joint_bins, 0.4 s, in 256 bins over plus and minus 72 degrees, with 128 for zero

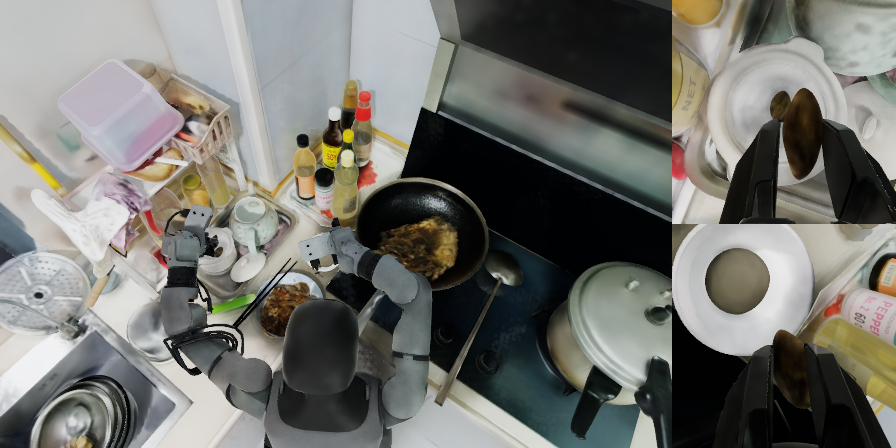R joints -126 -29 104 19 41 32 39, 392 22 114, 47 20 -86, 79 33 51, 16. L joints -85 75 -42 36 -38 71 -46, 363 327 116, 53 -11 -84, -18 -98 1, 23. Camera -115 -16 1017, 53 3 -85, 7 -100 1

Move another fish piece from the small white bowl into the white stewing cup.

144 145 135 151 116 109 128 37 128 112 124 153 135 113 127 61
